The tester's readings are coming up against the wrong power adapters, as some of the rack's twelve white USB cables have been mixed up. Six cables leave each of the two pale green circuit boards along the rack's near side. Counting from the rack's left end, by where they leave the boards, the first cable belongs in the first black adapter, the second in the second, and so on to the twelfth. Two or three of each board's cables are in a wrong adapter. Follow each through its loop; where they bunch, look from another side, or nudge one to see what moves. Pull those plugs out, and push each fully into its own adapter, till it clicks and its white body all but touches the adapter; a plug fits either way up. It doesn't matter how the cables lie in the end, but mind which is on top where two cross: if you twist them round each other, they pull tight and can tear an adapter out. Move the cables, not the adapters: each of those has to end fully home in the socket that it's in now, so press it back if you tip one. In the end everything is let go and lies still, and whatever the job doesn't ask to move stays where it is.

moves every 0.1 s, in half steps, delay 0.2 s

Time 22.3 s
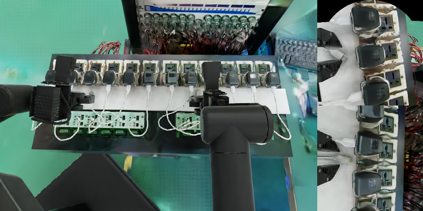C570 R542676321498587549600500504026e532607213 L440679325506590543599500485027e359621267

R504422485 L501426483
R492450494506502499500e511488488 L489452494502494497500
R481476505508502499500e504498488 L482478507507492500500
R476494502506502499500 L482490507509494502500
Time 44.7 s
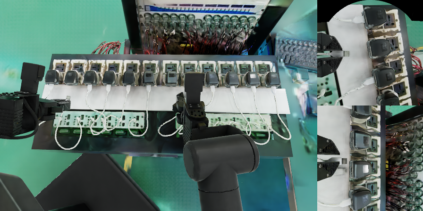C570 R528667320501574567600499500014e531611197 L425673317510589545598499481014e337600269

R472506497499502502490 L503496512496492499490
R475506496 L503496512496494499490
R475504496 L502498514497494500490
R478504496499502502490 L503498512499494502490e520522490
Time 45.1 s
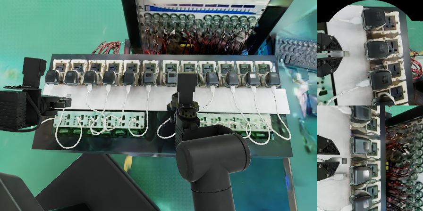C570 R525667320503574567600499498014e529613198 L426672318507590543599499486014e340604268

R480504497 L503498510497494500490e520522487
R480504497 L504498508497494500490
R484504498 L503498510499496502490
R484504498 L504498508497496500490
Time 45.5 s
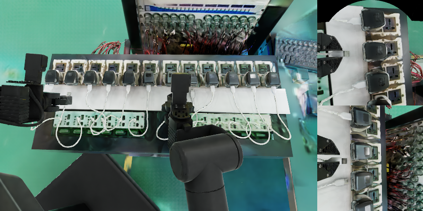C570 R521667320503574567600499496014e527615198 L426672320505591541600499490014e343607267

R487502497 L502498504
R487504500 L501498508e510510490
R488506503e488510503 L501498508498496499490e512512491
R488508503e486510505 L502498511
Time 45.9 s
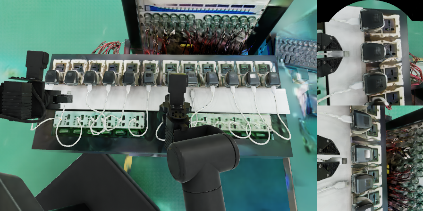C570 R520667320503574567600499496014e526615198 L426672321503592539600500492014e344609268

R488508503 L502498514499496502490
R489506504 L502498511
R489506504 L505496514498496499490
R488508503 L502498511
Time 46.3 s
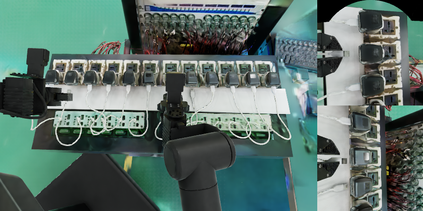C570 R518668321503574567600499496014e525617199 L426672322502593538600500495014e346611268

R490508503 L502498514500496500490
R492506501 L501498508
R494504501 L502498507
R496502499
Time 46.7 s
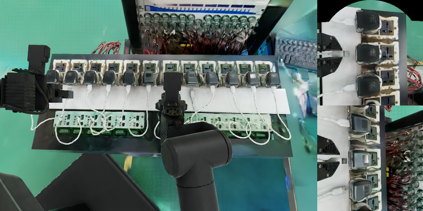C570 R517669322503574567600499496014e524617200 L426672324501593537600500497014e347612269

R496502499
R497502498
R496502499
R497502498
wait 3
R499502502 L499500502
R498502503 L499500504
R498502509 L500500507
R500500510 L500498510
R501498508 L500498507
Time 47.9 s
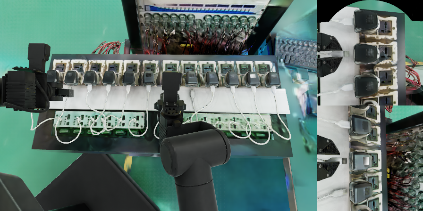C570 R516670322503574567600500497014e524617201 L426672325501593537600500498014e348613270

R502498507 L501500508
R503498510 L500500510
R501496508 L500498510e492496524
R501498506 L499498504e491494521
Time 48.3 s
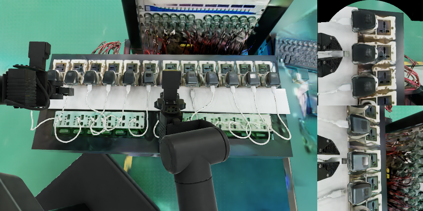C570 R516670323503574567600500496014e523618202 L426672327501593536600500498014e348613271

hold
hold
hold
hold
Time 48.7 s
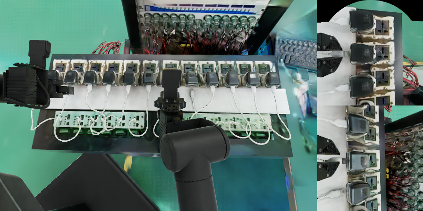C570 R516670324503574567600500496014e523617203 L426671327501593537600500498014e347612274

R501498506 L499500504
R500500510 L501500508
R500500510 L502500511
R501500508 L502500514e496498525
R500500507 L501500516e495496526
R500500507 L499500514
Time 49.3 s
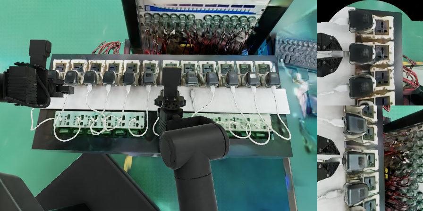C570 R516670325503574567600500496014e523617204 L426672328501593536600500497014e347612275

R500502510 L501500516
R500502510 L499500517
R500500500 L500500500500500500490
R500500500 L500500500
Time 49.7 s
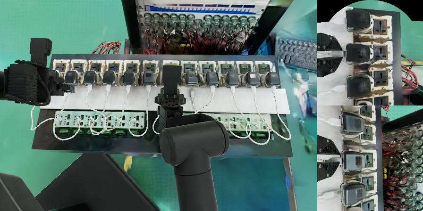C570 R516670327503574567600499496014e523617205 L426672330501593536600500497014e346612278

hold
hold
hold
hold
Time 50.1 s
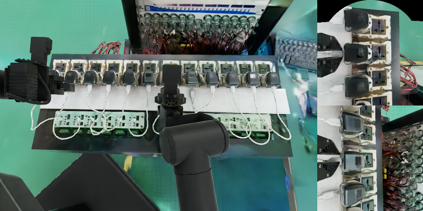C570 R516670327503574567600499497014e523617206 L426672330501593536600500497014e346612279

R500500500500500500514 L500500500500500500517
R500500500500500500513 L500500500500500500517
R500500500500500500512 L500500500500500500515
R501500498500500500505 L500500500500500500507
R503474490 L499474492
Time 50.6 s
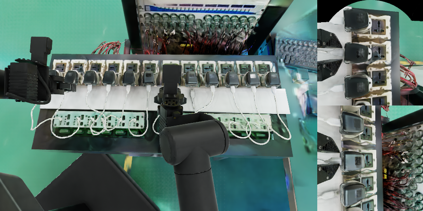C570 R516670327503574567600500497023e523617206 L426672330501593536600500497026e345611280

R506448482 L497448485
R521454486498500499500 L493458477504506501500
R531478489493500500500 L487478470508508503500e482436577
R534492488491502498500 L487490467506506502500e488464526
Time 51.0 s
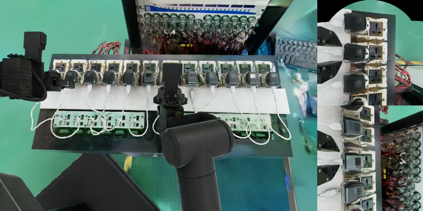C570 R516664325502575566600500497026e524616205 L426665330502592538600498498030e340602294

R534492491491502498500 L489490472506508502500
R529492492490500500500 L488490473506506499500
R533490493490500500500 L489490474507506498500
R525490497e527472508 L491494478
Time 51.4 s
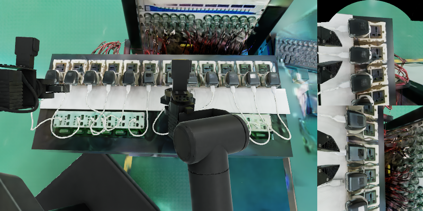C570 R522663322502579561600500497026e527614207 L424662326503590544600499493030e337594301

R524494495493500500500e531468506 L490494477503502500500
R534502488490500497500 L490490480508504499500e484492458
R537500491490500497500 L488492473506506499500e482488448
R531500489490500500500 L486492472506504499500
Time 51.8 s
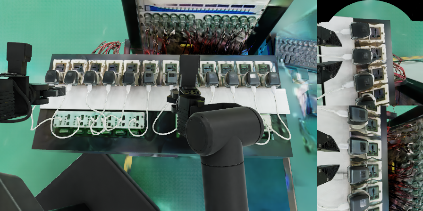C570 R526662321501583556600500497026e531609210 L423660323506587549600499490030e335591297

R527500491490500500500e526464509 L489490479506502499500
R525500494493500500500e528462509 L489494474503504500500
R533500493492500497500 L490494480506504499500
R522500494493500500500 L492496481e488486453
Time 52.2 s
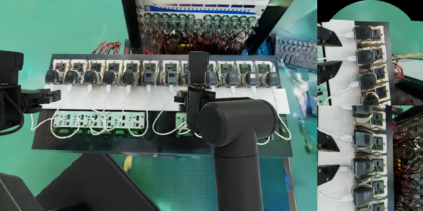C570 R531662319501586550600501498026e535604212 L421658320508584553599499487030e332589289

R512504497 L492496481503502500500e490486447
R503508500e512482497 L493492487
R503510500e514480495 L491496483503502500500
R512510497 L494494485504504498500
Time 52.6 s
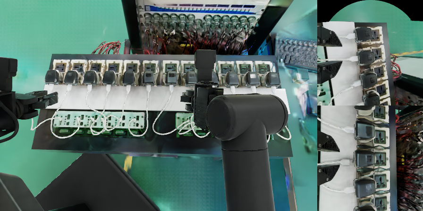C570 R534663318500588547600501498026e537600214 L419657317509582557599499485030e330586282

R506508499 L492498484e494480462
R504508498 L494498485502502501500e494484458
R504508498 L493494490
R504510498e508488496 L496496489503502500500
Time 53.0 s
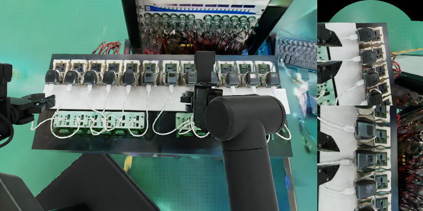C570 R535664318501588547600500498026e539598213 L418656315511580559598499483030e328582278

R504510498e510488497 L496496489
R508508496 L493498487501502498500e497480475
R506506499 L494496488503502500500e496480472
R506508499 L490496487
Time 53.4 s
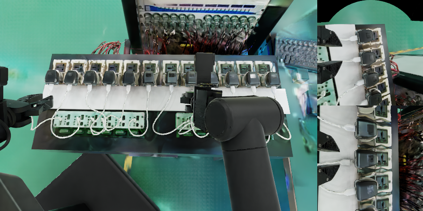C570 R535666318501588547600500498026e539597213 L417655314512579561598499481030e328580275

R504508498 L494498488503500500500
R503508500 L496496489504502498500
R503508500 L494500488
R501506498 L494500491
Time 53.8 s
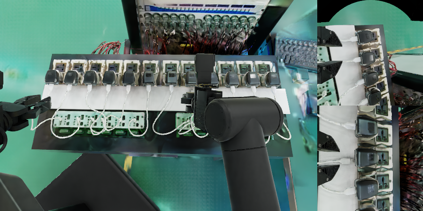C570 R535667319501588547600500498026e539597213 L416654312513576563598500481030e327577271

L496500495
L500500497
hold
hold
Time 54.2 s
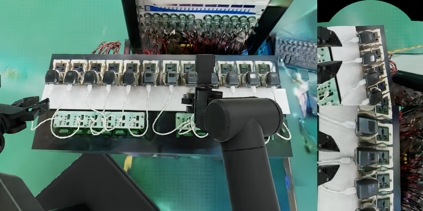C570 R536668319501588547600500498026e539597213 L416654311513576563598500480030e327576271

R498518516499502492500
R497532533499504484500
R490538530499502492500
R495536519
R503530512
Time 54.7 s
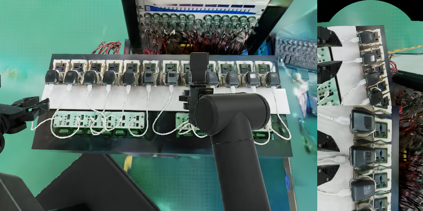C570 R536672323508588547600494496026e537599217 L416654311513576563598500480030e327576271

R500524510
R501512506500500500473
R502502501500500500473
R502498501500500500482
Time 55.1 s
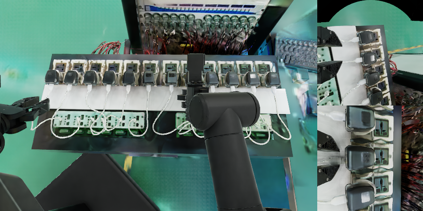C570 R536677325508588547600493496022e535600220 L416654311513576563598500480030e327576271

R502500501500500500486
R502498501500500500486
R502498501500500500486
R501494488
R499488474
R501484468
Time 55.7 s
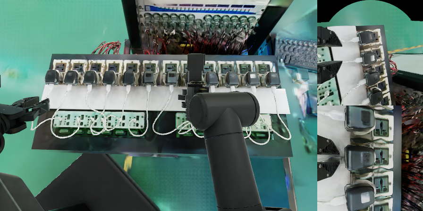C570 R536677325508588547600493496014e535600219 L416654311513576563598500480030e327575271

R501486468
R499480482510498503490
R496476492521494506490
R496476495525494507490
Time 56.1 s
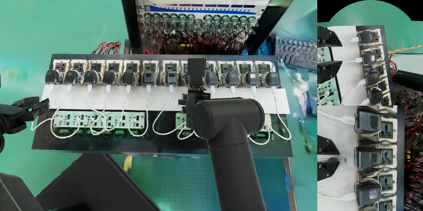C570 R535674320507587548600494496014e537600214 L416654311513576563598500480030e327575271

R495478494525494507490
R496486499519494505490
R497490508512496504490
R495496506506498502490
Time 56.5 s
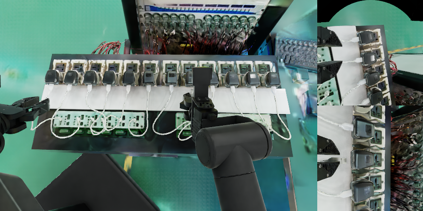C570 R535668320501578563600498500014e539600202 L416654311513576563598500480030e327575271

hold
R500502497
hold
hold
